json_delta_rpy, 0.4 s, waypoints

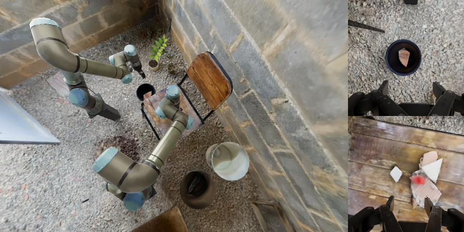R 537 -11 532, 0 -6 -100, -16 99 -6, 62. L 464 429 419, -3 -7 -100, -9 99 -7, 86. Camera 387 -241 1620, 10 16 -98, 84 -54 -1

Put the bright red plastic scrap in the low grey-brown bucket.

{"right": {"position": {"x": -33.5, "y": 16.2, "z": -25.4}, "rotation": {"roll": -5.1, "pitch": -1.5, "yaw": 0.1}, "grip": 0.72}, "left": {"position": {"x": -0.1, "y": 0.0, "z": 0.0}, "rotation": {"roll": 0.0, "pitch": 0.0, "yaw": 0.1}, "grip": 0.99}}
